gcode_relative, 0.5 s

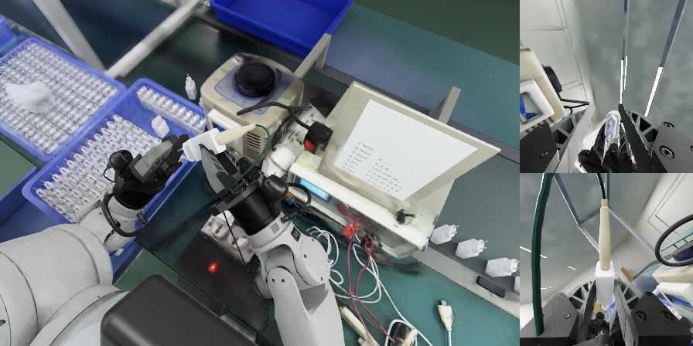R 273 189 364, 29 87 39, 79 1 -61, 23. L 264 251 339, 76 -34 56, -61 -6 79, 43. Camera 120 -14 763, 36 23 -91, 54 -84 0

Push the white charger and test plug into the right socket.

T1 G91 G1 X-49.0 Y-68.5 Z-46.6 A-33.1 B-25.2 C18.2 S0.0
T2 G91 G1 X0.0 Y-0.3 Z0.0 A0.0 B0.0 C0.0 S43.8
